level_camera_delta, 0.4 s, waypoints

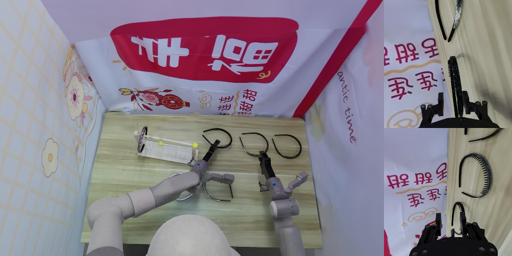R 291 1126 386, -11 44 89, 5 90 -44, 31. L 109 1207 471, 48 37 79, -19 93 -32, 31. Camera 1258, 0 91 42, 100 0 0

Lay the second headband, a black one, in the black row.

R500500500500500500500 L487505477484500509501
